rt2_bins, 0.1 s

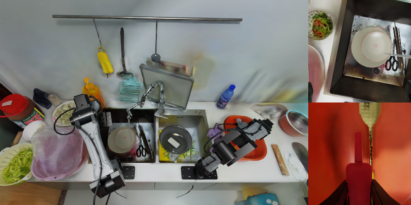R 162 -460 276, 17 0 -99, -6 -100 -1, 25. L 190 305 448, 39 8 -92, 21 -98 0, 98. Camera -185 41 1178, 56 -2 -83, 0 -100 2

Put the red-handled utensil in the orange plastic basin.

0 128 128 125 128 128 128 255 128 128 128 128 128 128 0
